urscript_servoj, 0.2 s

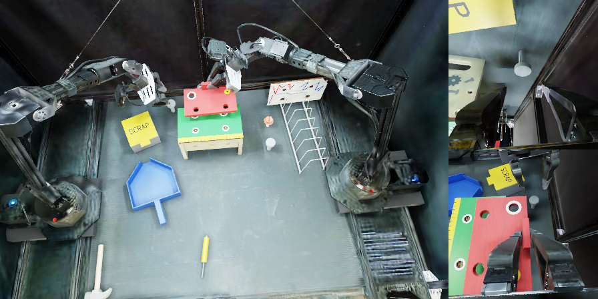R joints -48 18 0 52 47 -75, 317 -12 191, -1 77 -64, 100 0 -2, 10. L joints 55 15 12 -20 46 -129, 350 144 98, 9 -39 -92, 97 25 -1, 54. Camera -287 -20 983, 42 -2 -91, -9 -100 -2
servoj([-0.8419, 0.3075, 0.0007, 0.9117, 0.8168, -1.3128]) # right
rq_move(213) # right
servoj([0.9630, 0.2697, 0.2033, -0.3562, 0.8065, -2.2443]) # left
rq_move(23) # left

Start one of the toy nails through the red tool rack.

servoj([-0.8376, 0.3007, 0.0053, 0.9385, 0.7989, -1.3265]) # right
rq_move(255) # right
servoj([0.9633, 0.2624, 0.2067, -0.3568, 0.8006, -2.2415]) # left
rq_move(18) # left
